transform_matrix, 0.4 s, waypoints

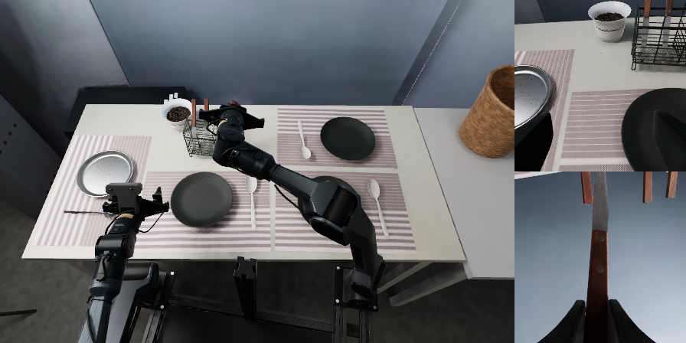R 394 57 346, 92 3 -40, 4 98 17, 16. L 212 305 203, 87 5 -49, 3 -100 -5, 76. Camera -194 -10 958, 53 0 -85, 1 -100 0
right matrix: -0.401 0.039 0.915 0.394 0.172 0.985 0.033 0.057 -0.900 0.171 -0.401 0.346; gripper: 0.016
left matrix: 0.488 0.029 0.872 0.212 -0.027 -0.998 0.049 0.305 0.872 -0.048 -0.486 0.203; gripper: 0.076

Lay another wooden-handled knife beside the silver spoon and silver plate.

right matrix: -0.463 0.569 0.680 0.365 0.725 0.684 -0.078 -0.074 -0.509 0.457 -0.729 0.290; gripper: 0.000
left matrix: 0.746 -0.072 0.662 0.341 -0.055 -0.997 -0.046 0.270 0.664 -0.002 -0.748 0.223; gripper: 0.043
